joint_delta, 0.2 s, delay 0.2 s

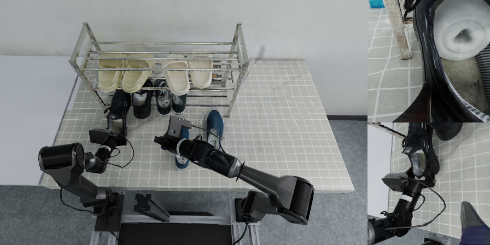R joints 65 78 -68 -14 39 78, 192 45 262, 45 57 -69, 7 -79 -61, 23. L joints 10 96 -7 16 -61 0, 312 309 68, 91 -4 -41, -6 -100 -5, 75. Camera -92 -38 930, 48 2 -88, 5 -100 0

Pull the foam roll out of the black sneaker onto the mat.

R500500500500500500499 L437274533442723406460
